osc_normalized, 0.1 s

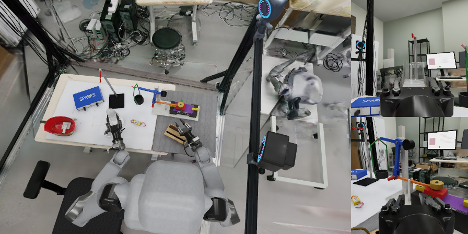R 477 -20 148, 77 60 -21, 61 -79 0, 33. L 457 423 199, 91 37 18, 38 -93 0, 53. Camera 62 -32 1294, 36 2 -93, 10 -99 1

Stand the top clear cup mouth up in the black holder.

[0.000, 0.000, 0.000, 0.000, 0.000, 0.000, 0.23, 0.000, 0.001, 0.116, 0.000, 0.000, 0.000, 0.73]
